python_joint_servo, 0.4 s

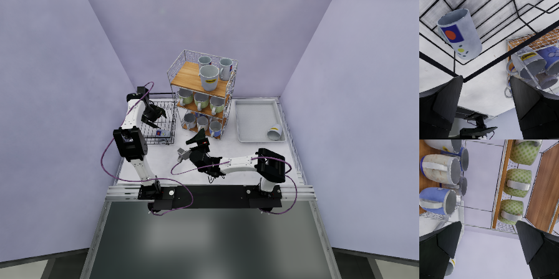R joints 76 98 57 24 62 -82, 256 37 231, 97 22 -13, 10 15 98, 91. L joints 6 109 102 -69 8 -54, 399 299 176, 25 -7 -97, 83 -51 25, 72. Camera -181 -1 956, 50 0 -87, -1 -100 -1
right.servo_j([1.327, 1.717, 1.003, 0.411, 1.089, -1.424])
right.gripper.move(0.091)
left.servo_j([0.110, 1.902, 1.776, -1.197, 0.132, -0.942])
left.gripper.move(0.072)

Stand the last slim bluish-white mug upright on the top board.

left.servo_j([0.193, 2.181, 2.006, -1.482, 0.203, -1.003])
